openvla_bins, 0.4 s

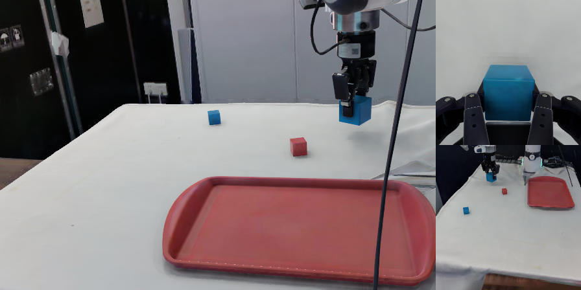R 293 -78 1012, 9 92 39, 69 -34 64, 51. Camera 405, -9 -92 -38

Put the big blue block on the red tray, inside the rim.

94 125 82 128 128 130 31
